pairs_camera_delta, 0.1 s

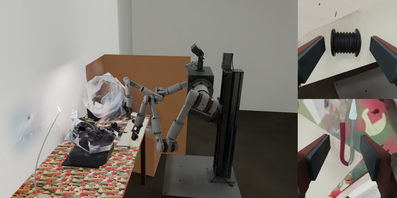R -177 156 2276, 0 94 34, -44 -30 84, 41. L -101 268 1945, -26 85 46, 45 -31 84, 61. Base. Head 0 46. Camera 955, 0 -94 -34

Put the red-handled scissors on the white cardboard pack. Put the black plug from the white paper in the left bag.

R: position x=+1 y=+8 z=+10 rotation rx=+0.7 ry=+0.2 rz=+0.0 grip=-3 | L: position x=-3 y=+10 z=+4 rotation rx=-0.1 ry=+0.0 rz=-0.1 grip=-2 | base forward=+0 left=+0 turn_left=+0.0
